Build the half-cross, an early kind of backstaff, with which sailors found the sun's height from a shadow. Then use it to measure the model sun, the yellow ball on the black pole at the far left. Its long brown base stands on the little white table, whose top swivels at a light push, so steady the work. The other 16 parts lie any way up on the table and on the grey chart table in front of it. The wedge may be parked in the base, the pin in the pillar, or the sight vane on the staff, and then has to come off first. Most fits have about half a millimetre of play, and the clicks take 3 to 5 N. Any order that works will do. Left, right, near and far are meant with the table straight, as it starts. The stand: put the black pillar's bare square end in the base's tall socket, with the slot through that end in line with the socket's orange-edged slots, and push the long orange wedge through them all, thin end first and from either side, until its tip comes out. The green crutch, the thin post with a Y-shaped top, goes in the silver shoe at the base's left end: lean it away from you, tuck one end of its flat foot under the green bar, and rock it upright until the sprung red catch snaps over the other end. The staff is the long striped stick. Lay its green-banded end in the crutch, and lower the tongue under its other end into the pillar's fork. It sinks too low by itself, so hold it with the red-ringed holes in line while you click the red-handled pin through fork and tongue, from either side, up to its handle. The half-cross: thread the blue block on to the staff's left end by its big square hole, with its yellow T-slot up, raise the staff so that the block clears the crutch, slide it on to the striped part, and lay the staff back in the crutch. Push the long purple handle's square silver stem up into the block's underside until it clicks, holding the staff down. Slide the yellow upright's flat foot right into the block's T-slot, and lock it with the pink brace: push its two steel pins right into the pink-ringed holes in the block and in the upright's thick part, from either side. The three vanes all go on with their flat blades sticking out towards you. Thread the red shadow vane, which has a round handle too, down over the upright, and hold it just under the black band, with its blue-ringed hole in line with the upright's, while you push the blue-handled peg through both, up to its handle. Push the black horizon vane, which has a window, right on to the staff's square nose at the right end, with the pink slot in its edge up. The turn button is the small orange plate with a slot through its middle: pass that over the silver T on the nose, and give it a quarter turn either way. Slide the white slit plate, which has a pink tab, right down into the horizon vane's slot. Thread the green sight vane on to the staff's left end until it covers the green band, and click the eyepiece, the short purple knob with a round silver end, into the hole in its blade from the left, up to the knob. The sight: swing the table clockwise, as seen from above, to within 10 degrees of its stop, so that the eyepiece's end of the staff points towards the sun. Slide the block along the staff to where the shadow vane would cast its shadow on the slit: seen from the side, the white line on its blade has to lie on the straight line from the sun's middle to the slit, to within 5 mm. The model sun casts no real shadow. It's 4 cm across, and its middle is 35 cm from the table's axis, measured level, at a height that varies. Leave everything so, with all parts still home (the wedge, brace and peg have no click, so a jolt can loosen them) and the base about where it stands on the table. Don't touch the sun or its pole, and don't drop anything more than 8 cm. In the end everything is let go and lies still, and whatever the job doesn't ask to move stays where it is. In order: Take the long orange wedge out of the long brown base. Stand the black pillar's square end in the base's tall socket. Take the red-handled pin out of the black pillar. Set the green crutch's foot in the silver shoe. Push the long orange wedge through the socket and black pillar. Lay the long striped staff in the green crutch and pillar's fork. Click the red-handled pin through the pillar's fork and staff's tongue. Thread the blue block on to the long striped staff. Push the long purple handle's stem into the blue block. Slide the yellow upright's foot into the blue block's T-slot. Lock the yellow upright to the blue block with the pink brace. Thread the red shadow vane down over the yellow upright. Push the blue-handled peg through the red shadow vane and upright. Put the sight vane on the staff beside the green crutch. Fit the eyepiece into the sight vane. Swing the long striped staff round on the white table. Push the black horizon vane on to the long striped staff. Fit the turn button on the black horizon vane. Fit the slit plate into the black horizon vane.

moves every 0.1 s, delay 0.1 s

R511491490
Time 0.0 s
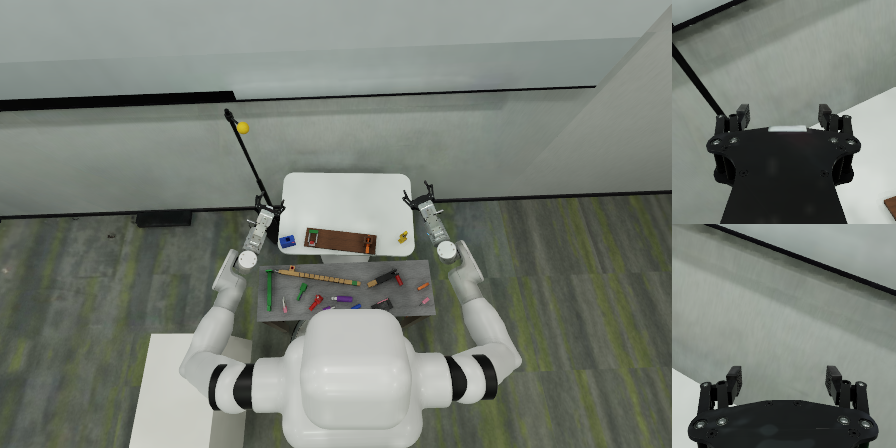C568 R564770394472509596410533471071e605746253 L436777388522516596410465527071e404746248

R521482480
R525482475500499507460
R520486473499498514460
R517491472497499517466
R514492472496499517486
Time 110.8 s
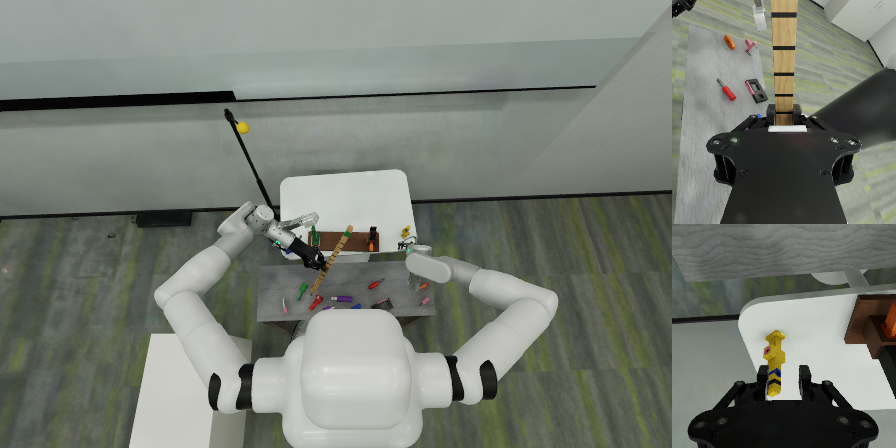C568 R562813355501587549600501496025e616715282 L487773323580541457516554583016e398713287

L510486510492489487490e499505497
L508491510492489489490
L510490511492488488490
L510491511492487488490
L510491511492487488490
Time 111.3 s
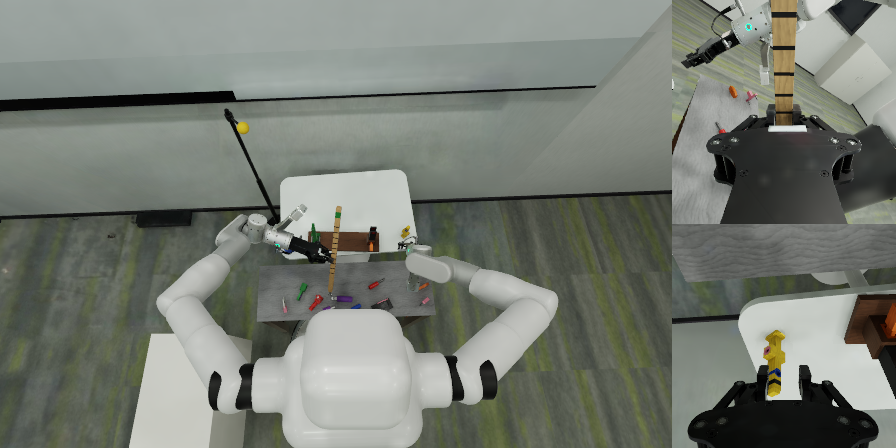C568 R562813355501587549600501496025e616715282 L493766329595515473513562578016e398719283

L509493511492487489490
L510493512492487489490
L510495512492486489490
L510496512492486489490
L510498511492487490490
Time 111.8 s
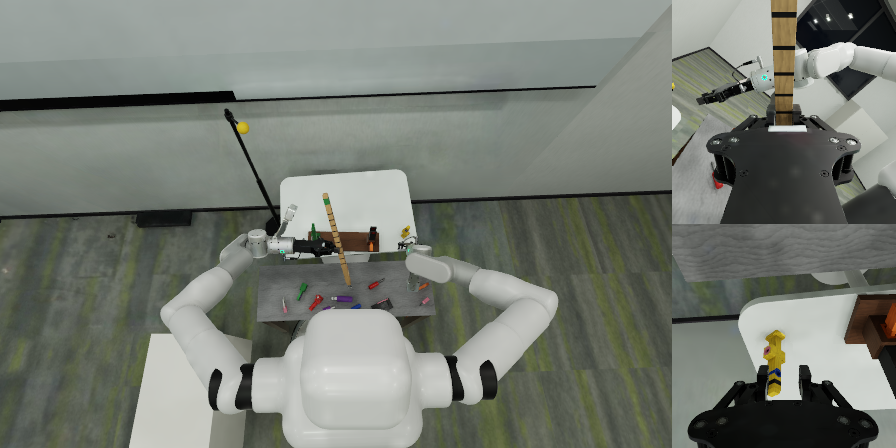C568 R562813355501587549600501496025e616715282 L497763336600493497507571570016e398726277

L510498512492486490490
L510499512491486491490
L510501511491486491490
L509502512492486491490
L509504512491486492490
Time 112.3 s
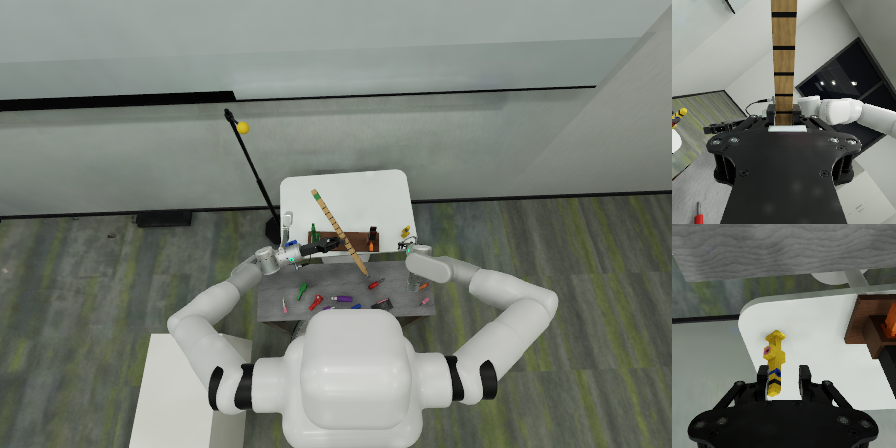C568 R562813355501587549600501496025e616715282 L502763343594479526502580560016e400734271

L508505513491485492490
L508505513491485492490
L508508512490485493490
L508508513490485493490
L508510512490486493490
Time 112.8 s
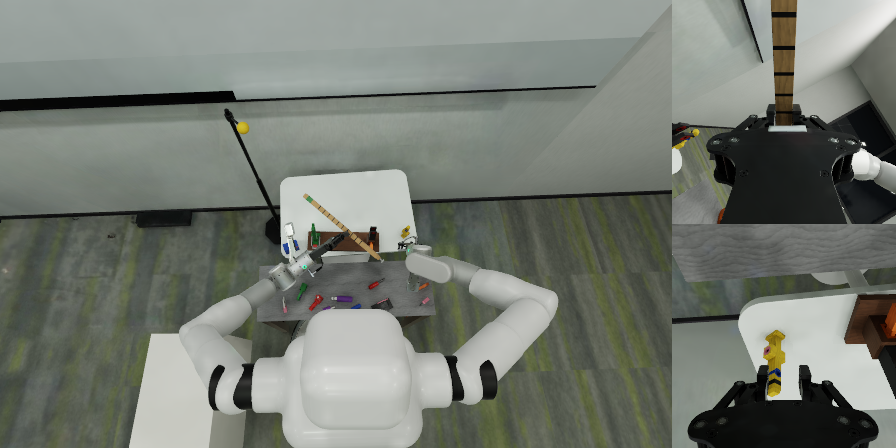C568 R562813355501587549600501496025e616715282 L505768351579475556497589545016e406742265

L507511513490486494490
L505513513490485495490
L505514513490485494490
L505517513490485494490e526518488
L504519514489485496490
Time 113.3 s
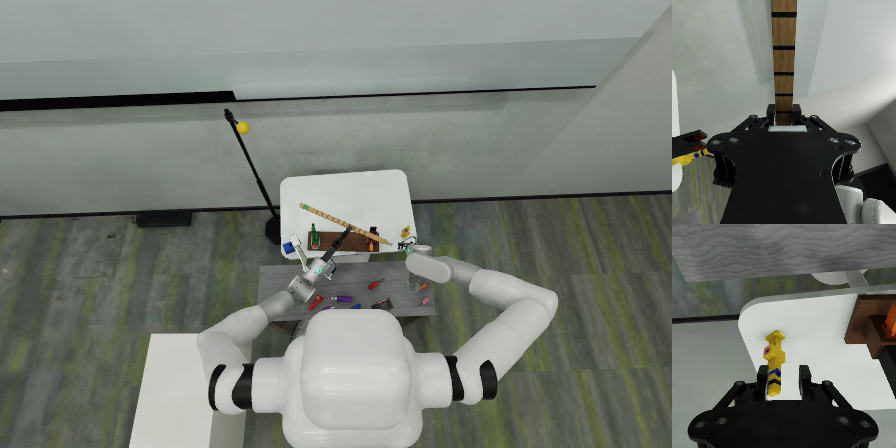C568 R562813355501587549600501496025e616715282 L507775359558480579496596527016e416749261

L502521514489485496490
L502520514489485496490
L501521512490486496490
L501517510492489497490
L500515508493492498490
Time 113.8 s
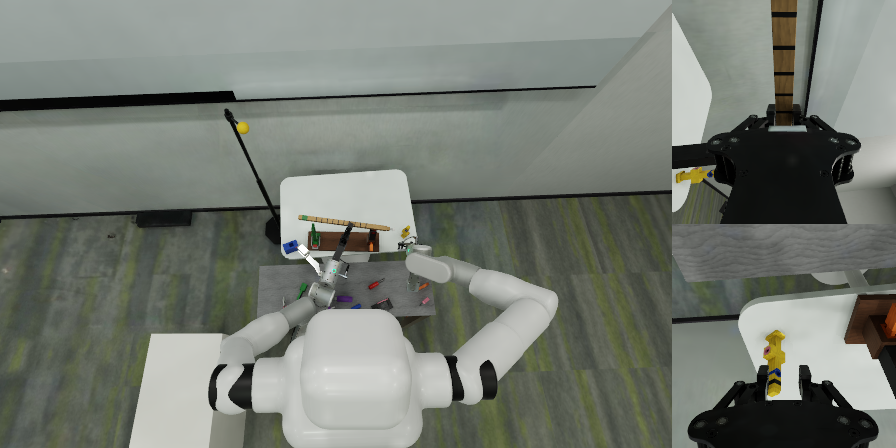C568 R562813355501587549600501496025e616715282 L507786365535494593498600507016e428755258

L500508506496495499490
L500507503498497499490
L500508502
L500507502499499500490
L500506503499498500490
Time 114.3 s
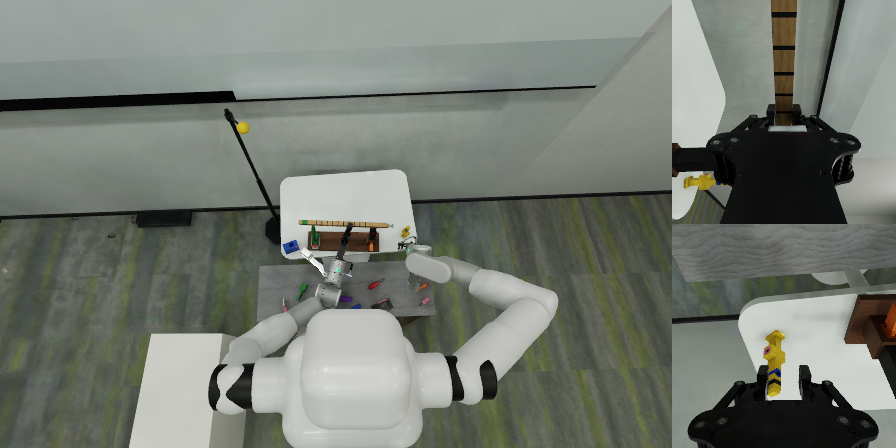C568 R562813355501587549600501496025e616715282 L507791367530498595499600502016e433756258

L501505503
L501506502500499499490
L500505502
hold
hold
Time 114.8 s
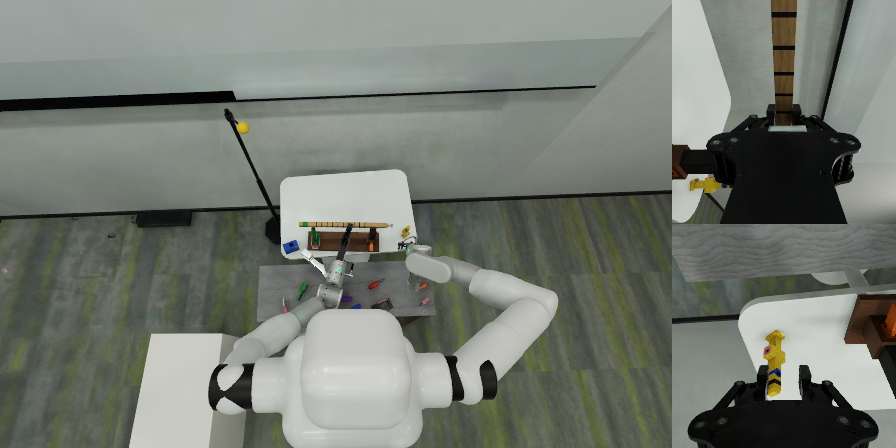C568 R562813355501587549600501496025e616715282 L507794367528499596500600501016e436757258

L501497501
L501497501
L501498500
L501498500
L501498501
L501498501
L501498500
L501498500
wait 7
L501502501498500500490
L501504501497501500490
L500504501
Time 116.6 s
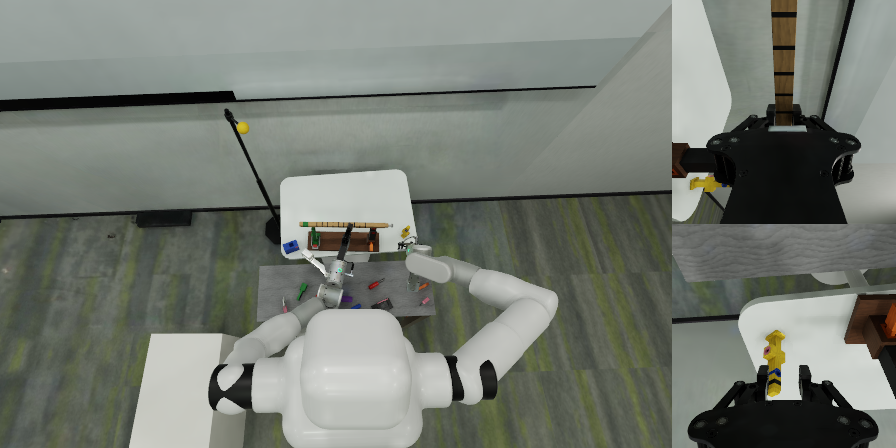C568 R562813355501587549600501496025e616715282 L508794368528501596500600499016e436757258

L499504501
L500505500
L500505500
L500504500
L499505501
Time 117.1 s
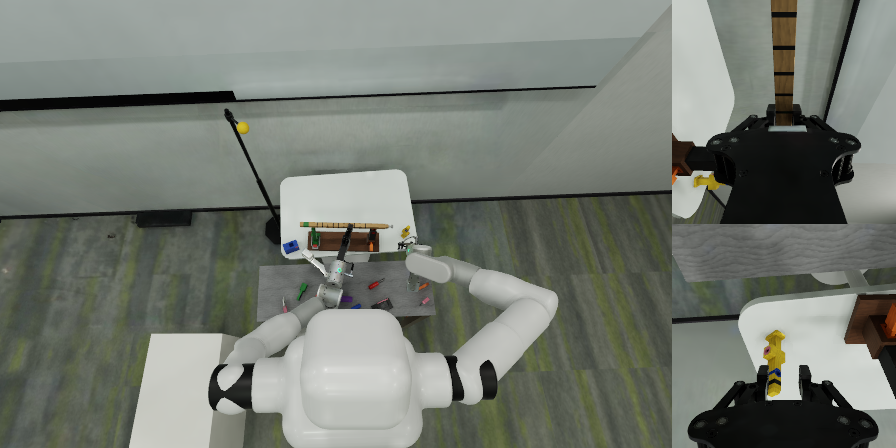C568 R562813355501587549600501496025e616715282 L507796367529501596500600499016e437757258

L500505501
L499505501e506502497
L499506501e507502497
L497510500
L498509500
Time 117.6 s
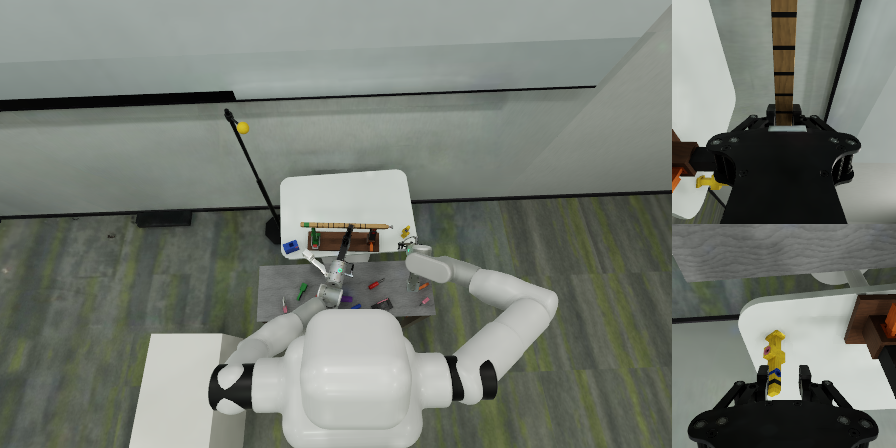C568 R562813355501587549600501496025e616715282 L508798368529501596500600499016e439757257

L499507500
L499506500
L499505500
L499503501
hold
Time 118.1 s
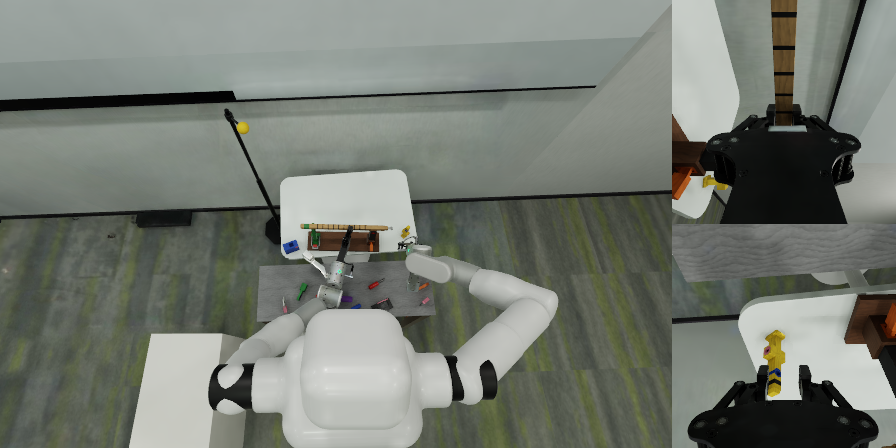C568 R562813355501587549600501496025e616715282 L508801368529501596500600499016e440757257

hold
hold
R499500497495505503500
R497501495490511506500
R494499495490513507500
R491499492490513507500
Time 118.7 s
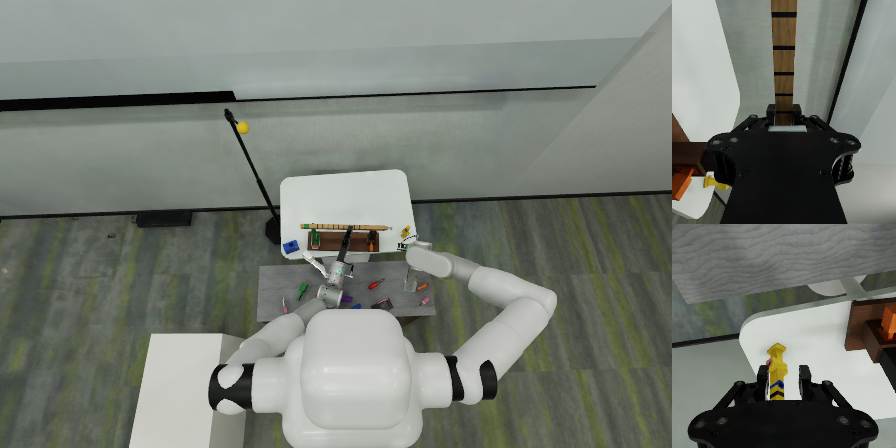C568 R561814353501592538598506483025e615716283 L507801368529501596500600499016e440757257

R489501486489513507500
R487502484489513507500
R485503481489513507500
R483503479489513507500
R481504477489513507500
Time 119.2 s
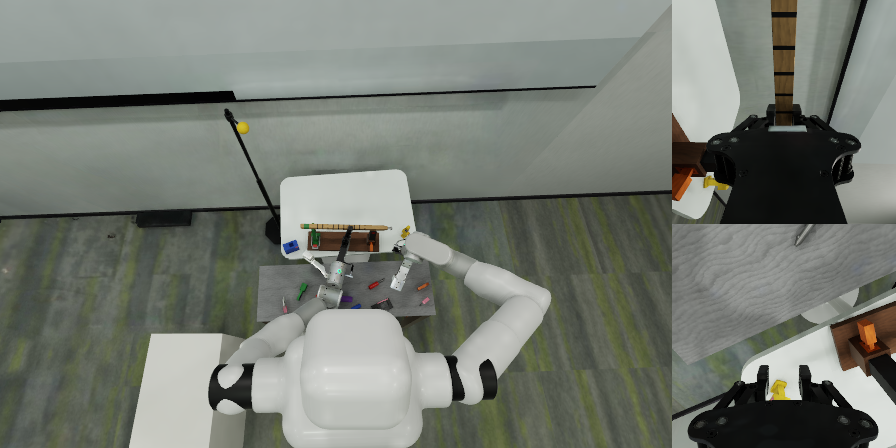C568 R554815344495598519590513459025e613718284 L507801368529501596500600499016e440757257

R481506475488513507500
R481507474488512508500
R481508475489512507500
R481509475488513507500
R480510475488513507500
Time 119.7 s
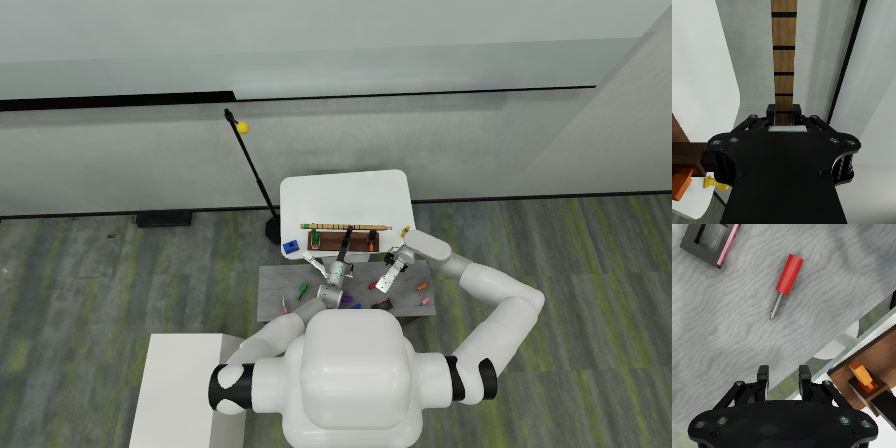C568 R543817331484599500576513437025e611722284 L507801368529501596500600499016e440757257

R483511479489513507500
R486511481490511506500e496504501
R490509487493508504500e497501502
R494508492494506503500
R493507494494507504500
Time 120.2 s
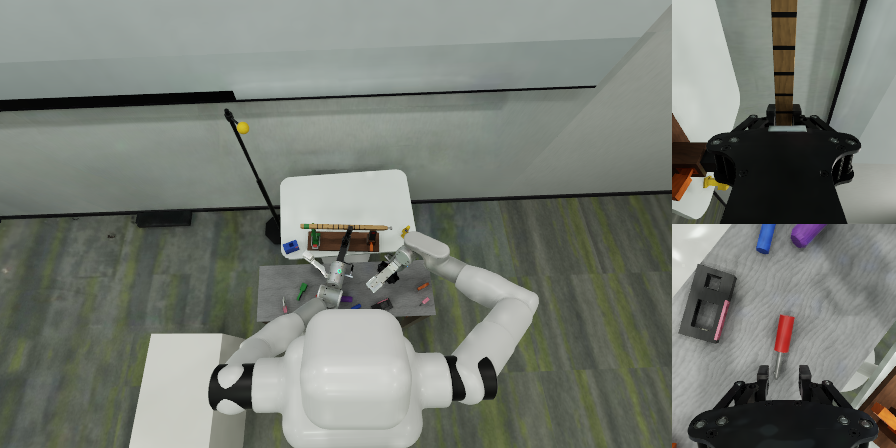C568 R537822323473596489563509423025e609725283 L507801368529501596500600499016e440757257

R495508493495506503500
R495507493496505502500
R496506495496504502500
R496506496496504503500
R496506496496505503500
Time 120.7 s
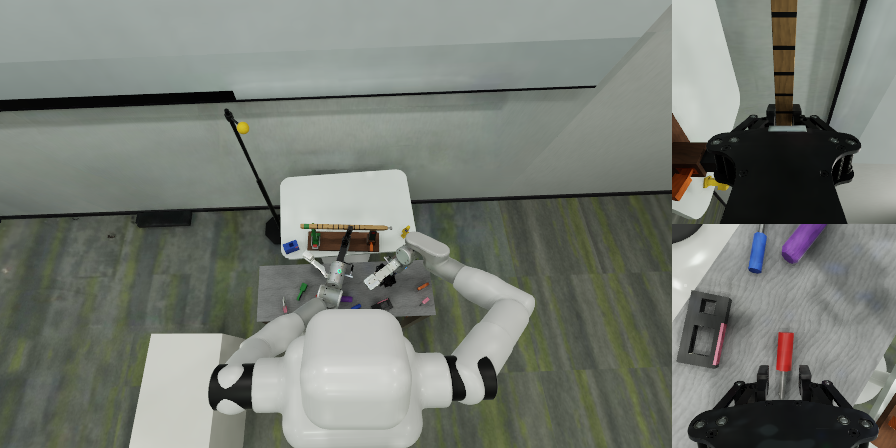C568 R534824321467593484555505417025e608727283 L507801368529501596500600499016e440757257

R496507496496505502500
R498505497497502501500
R499502498
hold
hold
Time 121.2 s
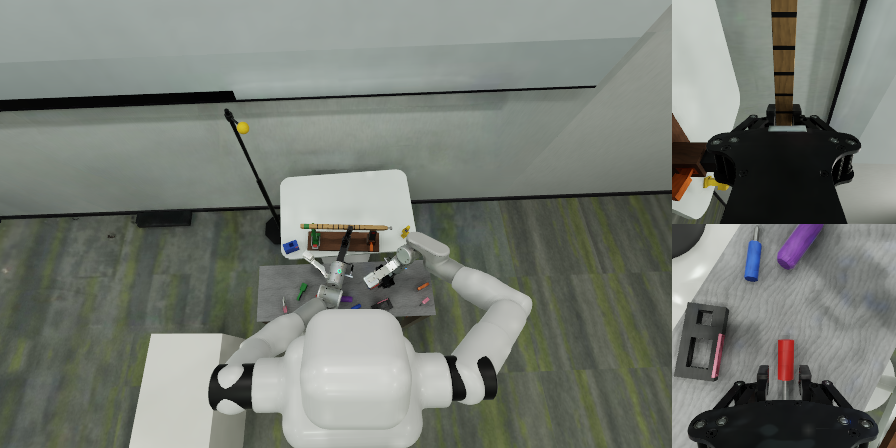C568 R533826320465592482552503415025e607729283 L507801368529501596500600499016e440757257

hold
R497506498499501501500
R496512496499502501500
R496513495
R497509496499501500500
R498508497
R498508498
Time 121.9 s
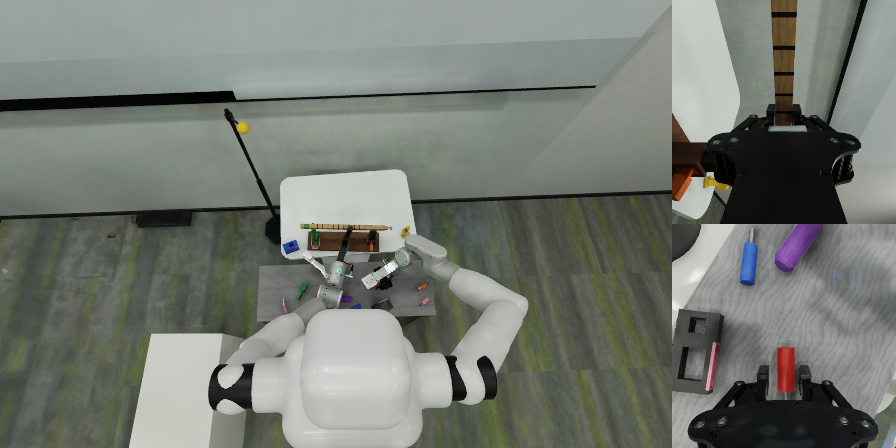C568 R531830319464591482550503414025e605731283 L507801368529501596500600499016e440757257

R498509497
R499507498
R499507497
R498507497
R498506497
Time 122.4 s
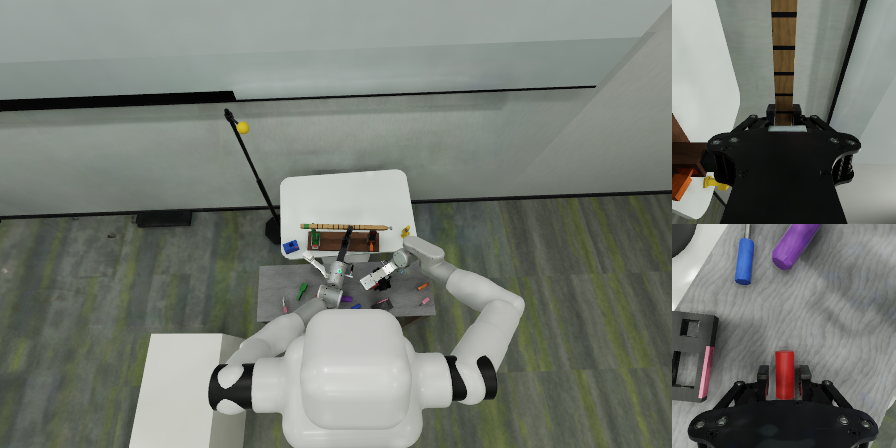C568 R530833319464591482550503414025e604732283 L507801368529501596500600499016e440757257

R500503498500500500474
R501502499500500500474
R501501499500500500485
R501501499500500500485
R501501499500500500485
R501501499
R501501499
R501501499
R501501499
R501501499
R501501499
R501501499
R501501499
R501484499500502501490
R500467499500504502490
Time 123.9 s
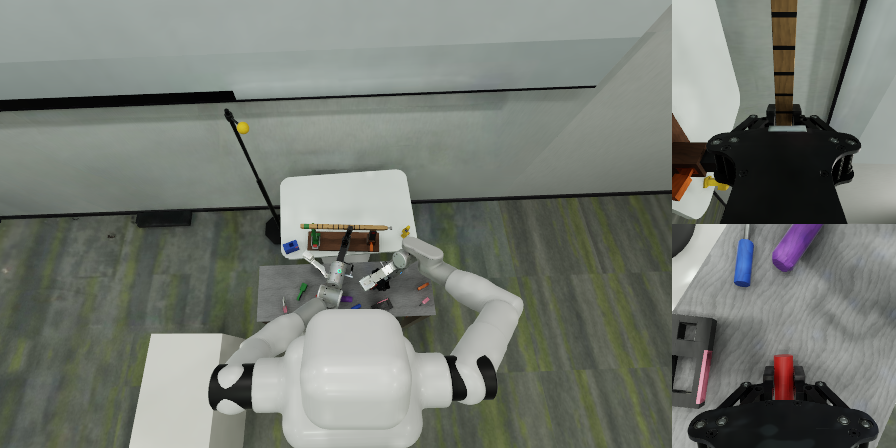C568 R530832318463591482549503413015e606731281 L507801368529501596500600499016e440757257

R501454500502510506490
R501449500503515508490
R505452499503517508490
R503454501503516508490
R504456504502517508490
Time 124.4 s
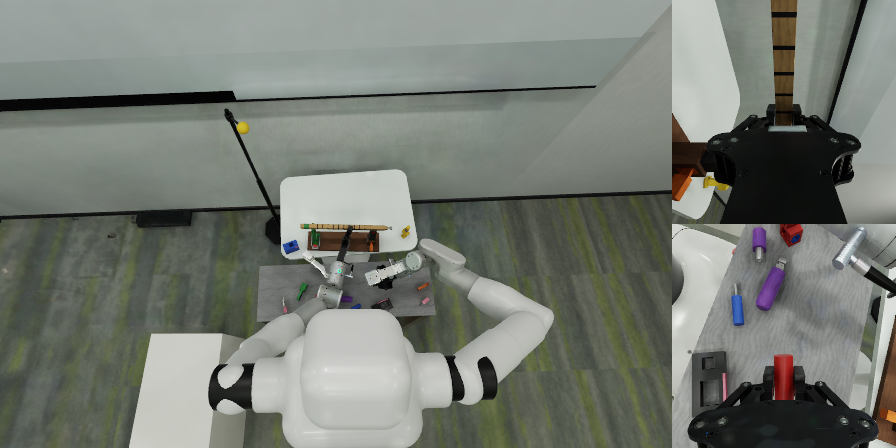C568 R529808318448585497525512404015e618722272 L507801368529501596500600499016e440757257

R503458506502517508490
R504461509502517507490
R503462511502517506490
R503465515502518505490
R503467516502518505490
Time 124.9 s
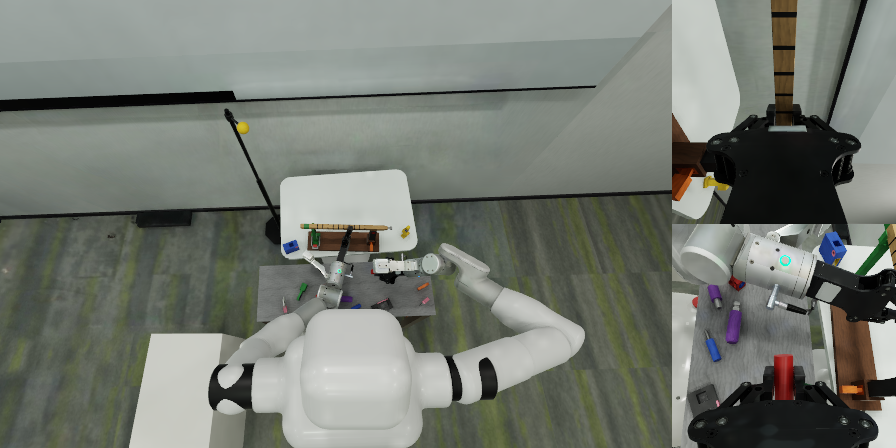C568 R529788324439577518491516402015e626713262 L507801368529501596500600499016e440757257

R502469518501518505490
R502471520501518505490
R501473523501518504490
R501475524500518504490
R499477526500517504490
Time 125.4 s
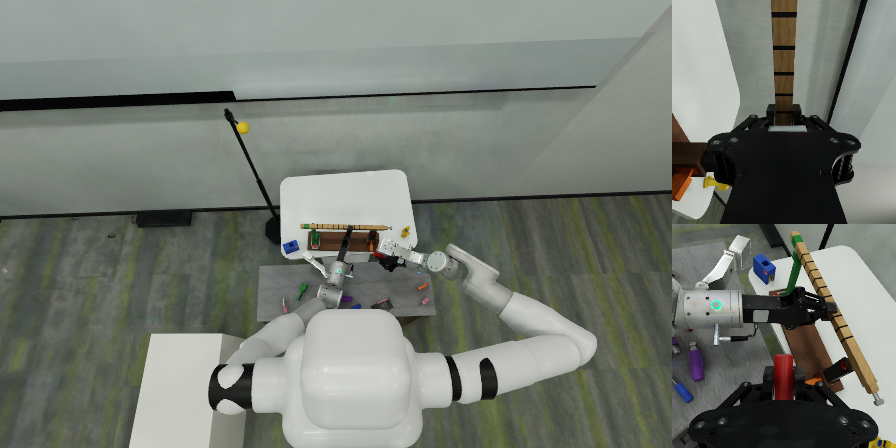C568 R530774335443572539457515411015e628712260 L507801368529501596500600499016e440757257

R498479528499517504490
R498482530498518504490
R498484533499518503490e484530513
R497487534498518503490e478534517
R495490533496518504490
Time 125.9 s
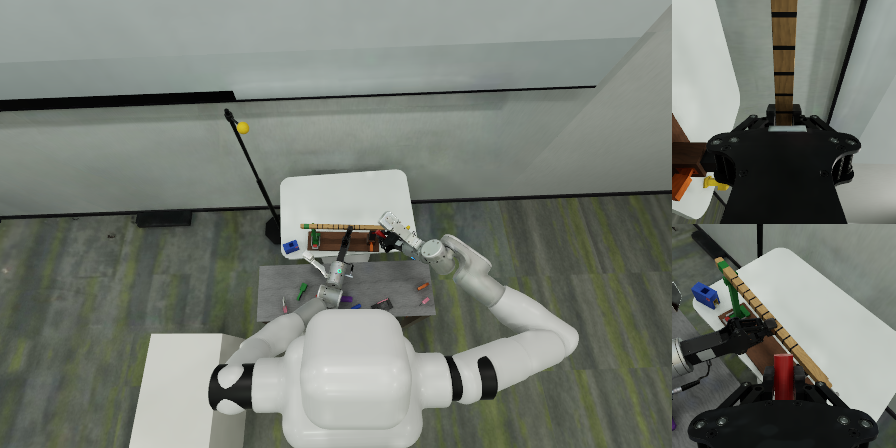C568 R531767351456572554430510430015e622721265 L507801368529501596500600499016e440757257

R495495535496518502490
R495495537496518502490
R493500536494517503490e467518532
R494503537494517502490e469508534
R497507537494516500490
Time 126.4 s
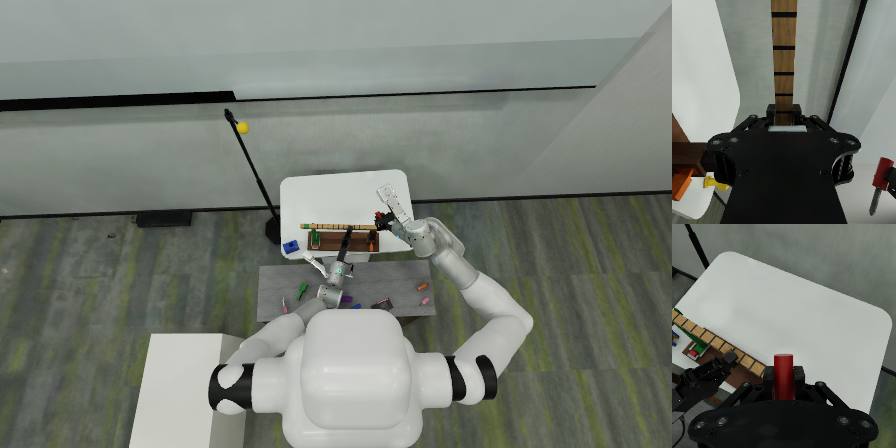C568 R532768368474577558410503457015e607734277 L507801368529501596500600499016e440757257

R494510535493515500490
R494507521495509500490e483494524
R494509520494508501490e487487524
R502517526493512498490
R499514522494510499490
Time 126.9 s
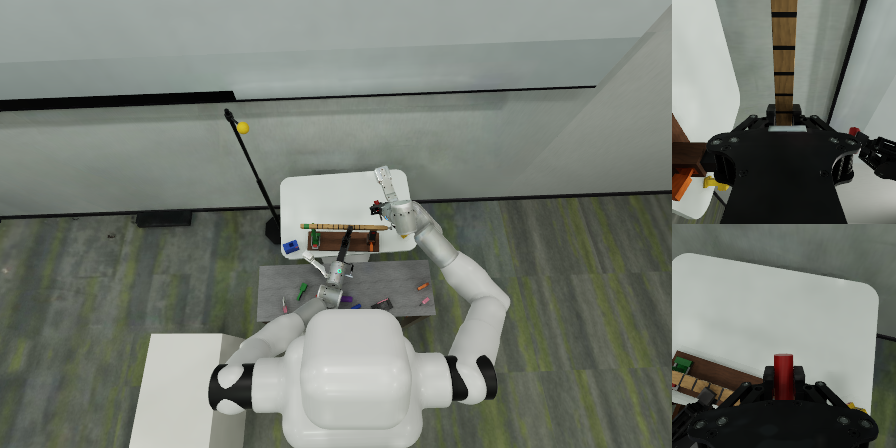C568 R532776381488584552402500478015e595733289 L507801368529501596500600499016e440757257

R493517516493507500490e482489521
R497524518492509499490e480486523
R501523519493509498490
R497524514492507499490
R496530511491507499490
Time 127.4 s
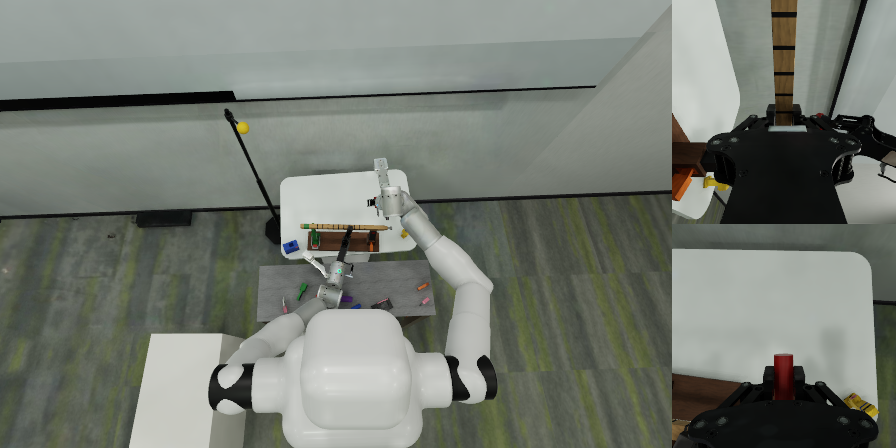C568 R531788388496591541400499493015e584730298 L507801368529501596500600499016e440757257

R496531509491507499490
R496517506495504500490e485490512
R497514504497502500490e490490509
R500515504497502499490
R500517502496503499490
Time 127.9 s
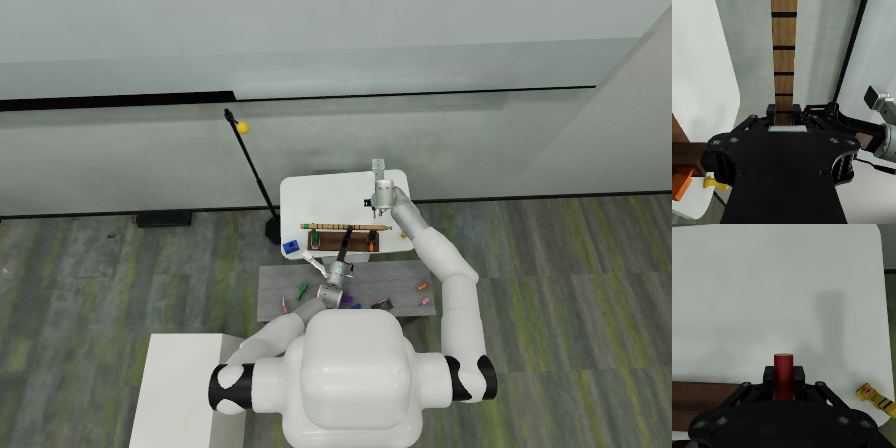C568 R531801390500595531400500500015e575728303 L507801368529501596500600499016e440757257

R497513502497502500490
R498509502498501500490
R498505498
R498502496499500500490
R498503494e503499500
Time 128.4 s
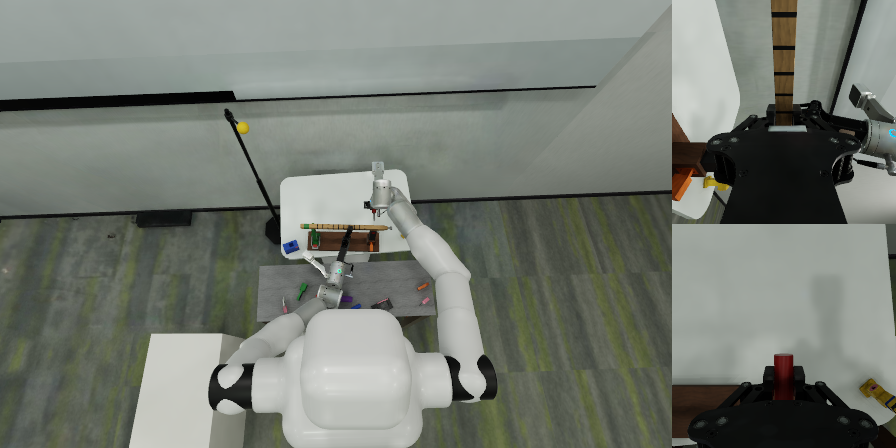C568 R530805389501596528400500503015e571727304 L507801368529501596500600499016e440757257

R500503494499500500490
R502502495
R500501495499501500490
R499502496
hold
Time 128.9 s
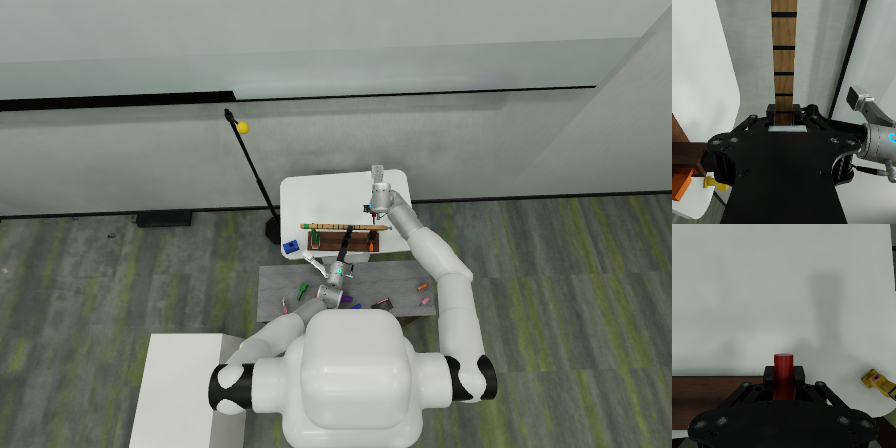C568 R530807387502597526400501503015e572728303 L507801368529501596500600499016e440757257

hold
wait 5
R499500498500500500504 L499500500500500500504
R499500495499501500500 L499501500
R500500494
R502501496
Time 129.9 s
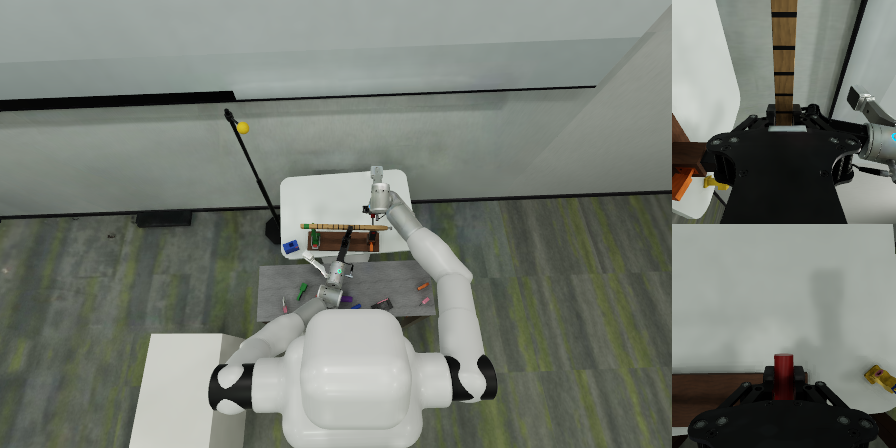C568 R529807385501597525400500504015e572728303 L507801368529501596500600499016e440757257

R502501496
R502501496
R501501496
R502501496
R502500494e507497500
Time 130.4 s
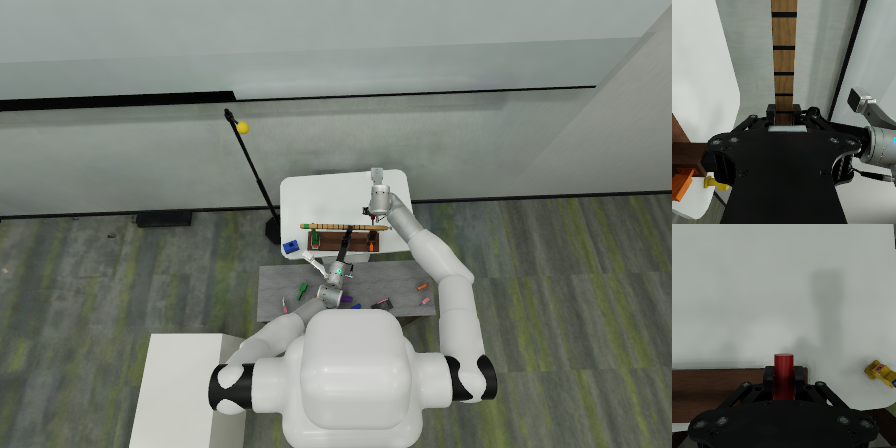C568 R529807384501597525400500504015e574729302 L507801368529501596500600499016e440757257

R502500493e509497500
R502499493
R501499491
R501500489
R500501489
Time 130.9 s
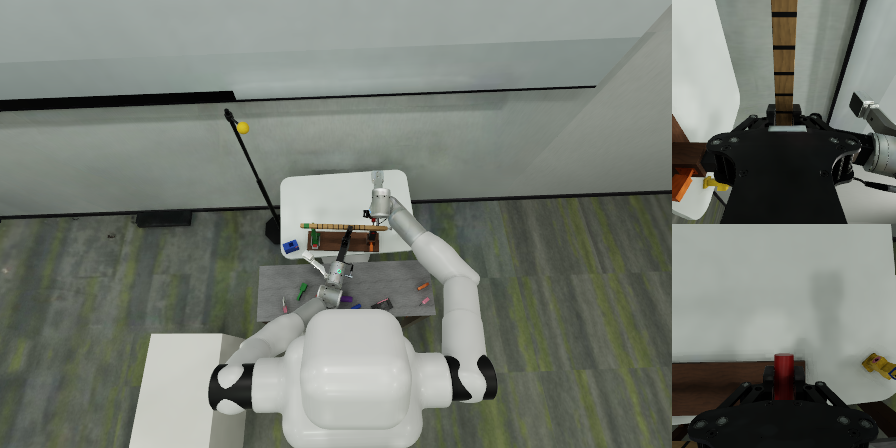C568 R530806380502597525400501505016e577730301 L507801368529501596500600499016e440757257

R500501491
R500501491
R500501493
R501501494e506495501
R501501494e507493502
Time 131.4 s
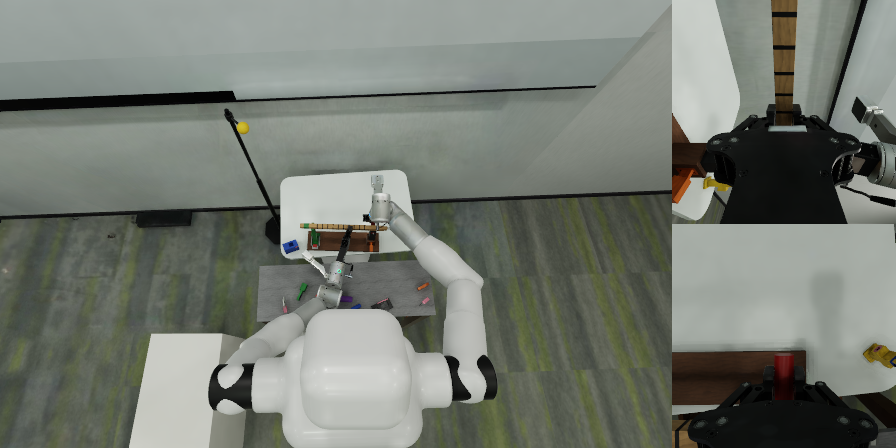C568 R529807376501597525400500505016e580731299 L507801368529501596500600499016e440757257

R501500495
R501500495
R501501496
R500501496
R500501497
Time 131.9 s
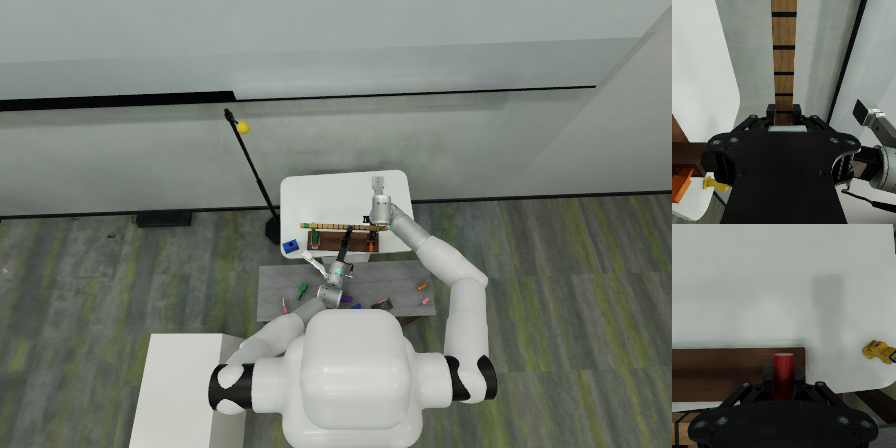C568 R530806375501597525400500505015e582729299 L507801368529501596500600499016e440757257

R500501497
R500502497
R500502497
R500501497
R500501497
R500500499
R500499500500500500500
R500500500500500500514
R500500500500500500514
R500500500500500500511
hold
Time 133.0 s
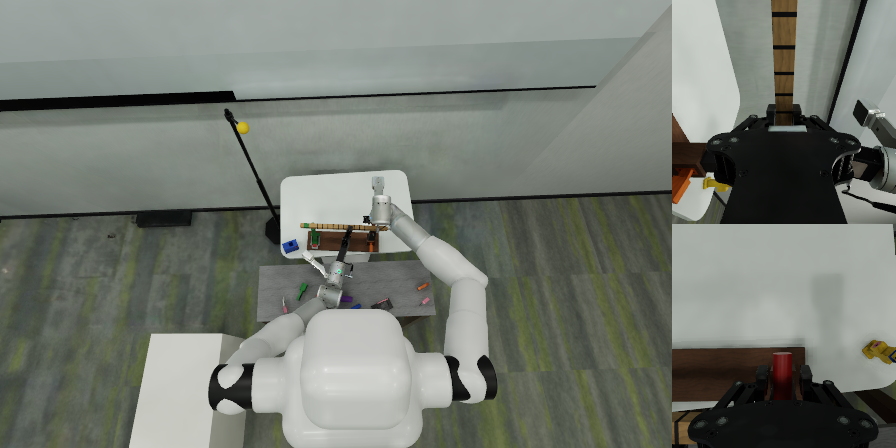C568 R530806375501597525400500505028e582729299 L507801368529501596500600499016e440757257

hold
hold
hold
L500500500500500500515
L500500500500500500515
L500499499501500500511
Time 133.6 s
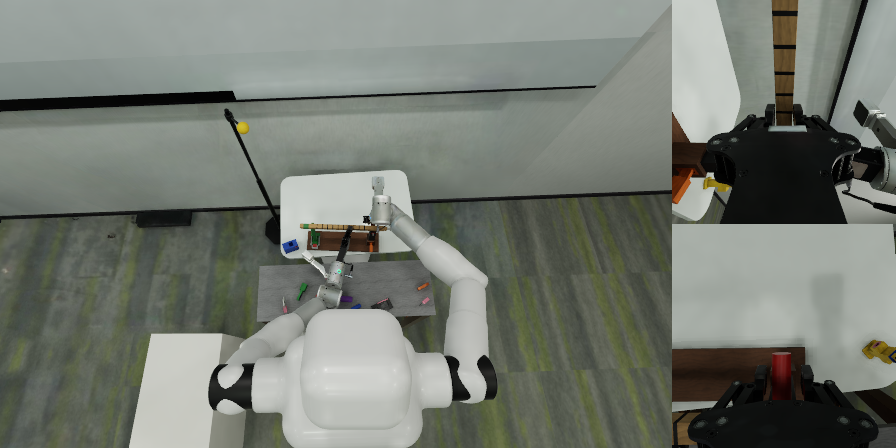C568 R530806375501597525400500505029e582729299 L507801368529501596500600498028e440757257

hold
hold
hold
hold
R500486496 L497500485
R500472493 L493500471
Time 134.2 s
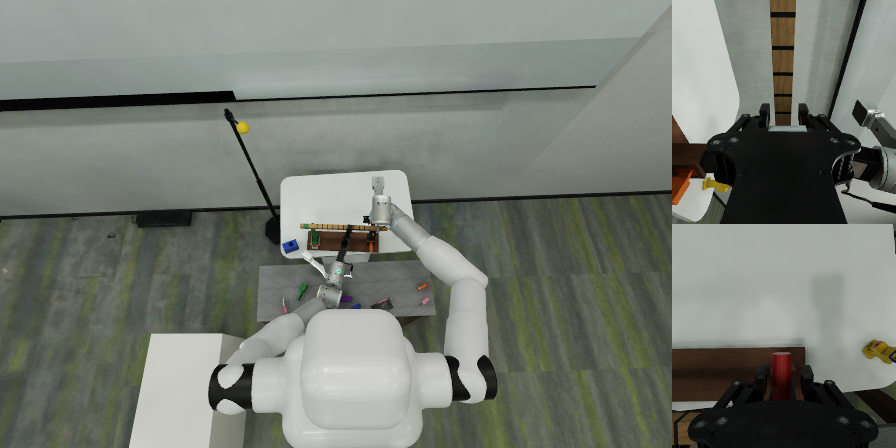C568 R529805374501597524400500505029e584729299 L506800366528500596500600500029e438757256

R501476497e513486504 L495502475
R501475497505497503500e525485498 L497501482497501506500
R504469494509494505500 L494499485495502511500
R504471493508495505500 L495499486495502509500
R505475487509495506500 L493500486495502511500
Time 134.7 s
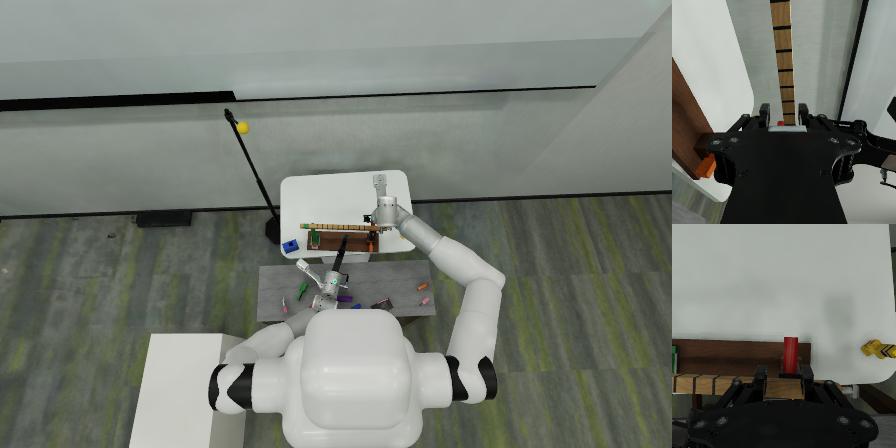C568 R529790371494594533400493499029e595724296 L502802357529510595488599493029e429757252

R503475480511493508500e541489476 L489501486494502514500
R506484483508496505500e531489483 L491499492497501509500
R508490481508496504500 L490499492497502509540
R503488476511493507500 L482505489494502515540
R505496471512492508500 L474505491493502517530
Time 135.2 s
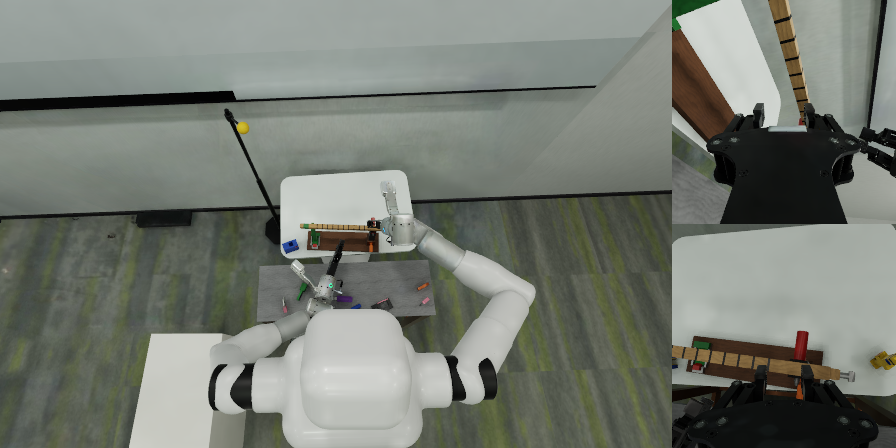C568 R528780362477584548403481486029e610720286 L494804351526526593465592484060e417752253

R506504473512492508500 L476504492493502516511e476487505
R506516477510492508500 L473506494493502516500e478487503
R506525482509493507500 L471508495493501515500
R506520488504497503500 L469509498493502516500
R505512492 L470510499493502517500
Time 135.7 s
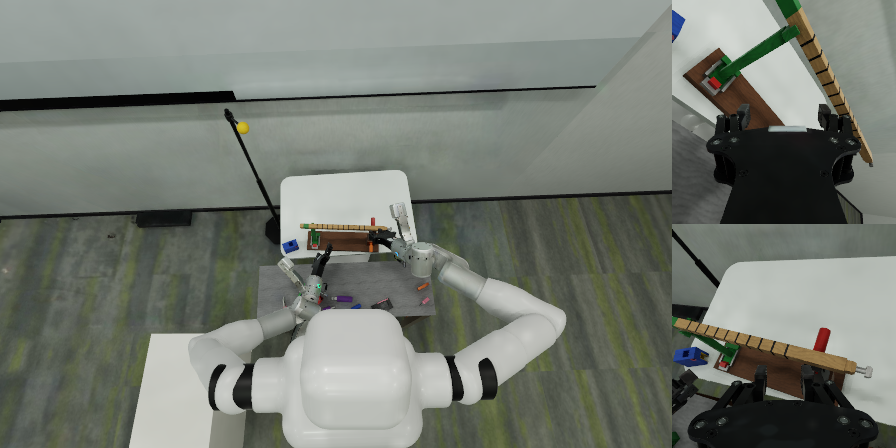C568 R529785354459570559409472470029e621718272 L480809348517546587440575473070e406745257

R502502499 L472509501494502516500
R502501499 L478508501495502513500
R502501499 L481507501496501510500
L489504501498501505500
L491503501498501505500
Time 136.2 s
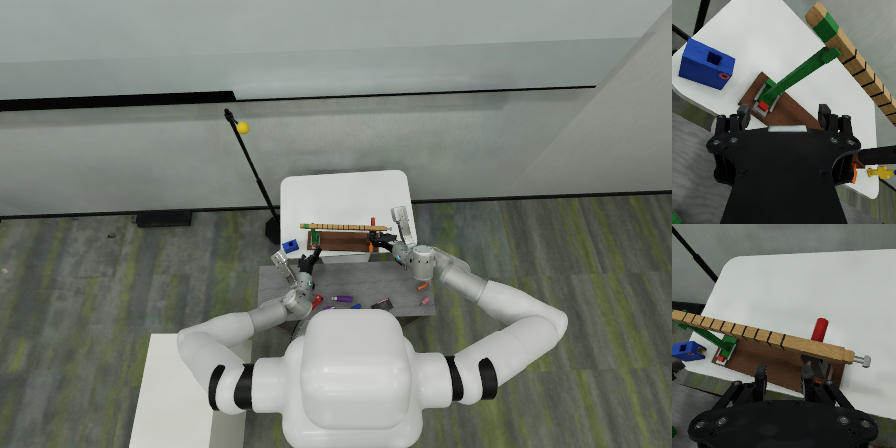C568 R529785354460570559409473470029e621718271 L468813349509555583425559469070e401740261

L491504501497501506500
L491504502498500505500
L492503502499500504500e499500499
L492504501498501504500
L492504500498500504500
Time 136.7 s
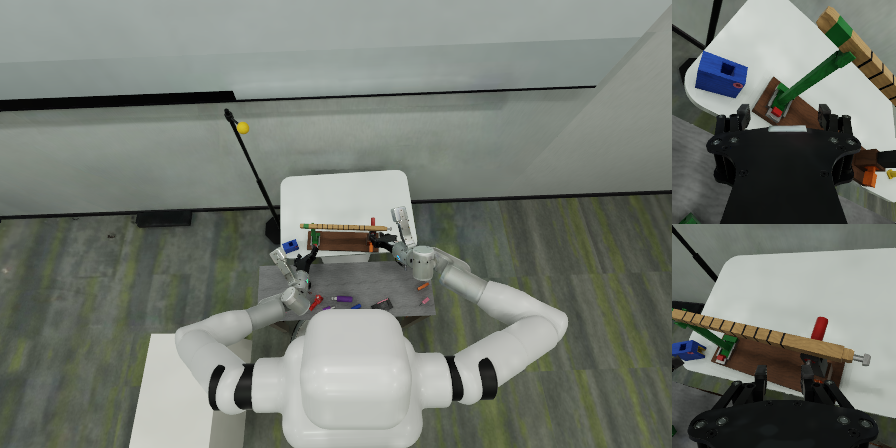C568 R530785354460570559409473470029e621718271 L465815349505559581421551468070e400739262

L491504501498500504500
L493503502499500504500
L495502501
hold
hold
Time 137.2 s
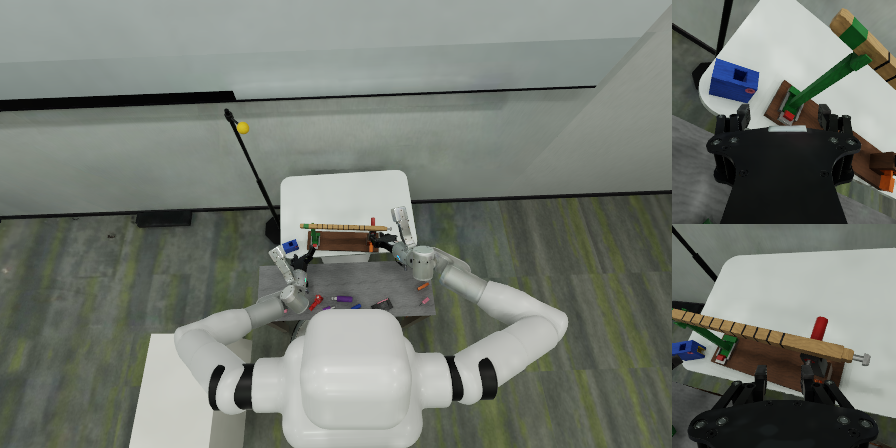C568 R530785354460570559409473470029e621718271 L462817349502560580418547466070e400739263

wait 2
L489506503496501506500
L478512505493502513500
L474513510493501516500
L477514510494501516500
L482513512494501516500
